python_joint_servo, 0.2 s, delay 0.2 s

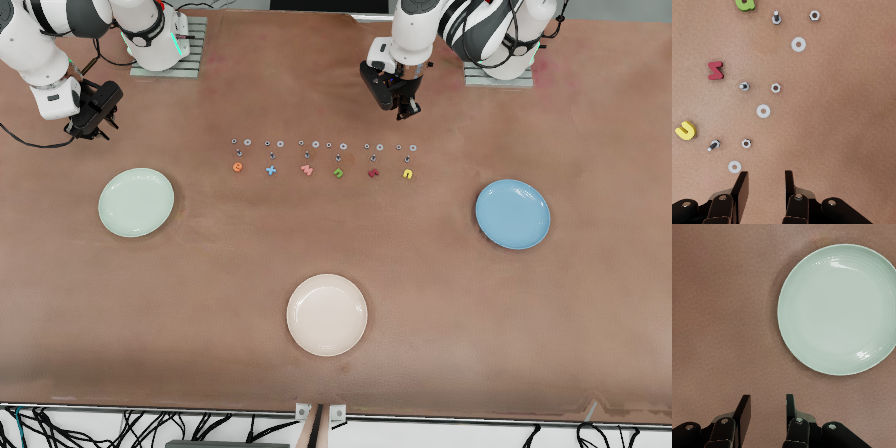R joints 6 -23 -7 -160 -5 139 -59, 361 -530 174, 0 1 -100, 88 -47 0, 32. L joints -26 -4 -27 -148 -1 142 9, 261 182 135, 0 2 -100, -89 -46 -1, 33. Camera 870 25 1033, -31 0 -95, -2 100 1
right.servo_j([0.106, -0.404, -0.126, -2.801, -0.079, 2.418, -1.037])
right.gripper.move(0.032)
left.servo_j([-0.446, -0.073, -0.474, -2.587, -0.022, 2.486, 0.163])
left.gripper.move(0.033)

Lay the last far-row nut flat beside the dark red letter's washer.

left.servo_j([-0.456, -0.157, -0.468, -2.625, -0.097, 2.463, 0.227])
left.gripper.move(0.032)
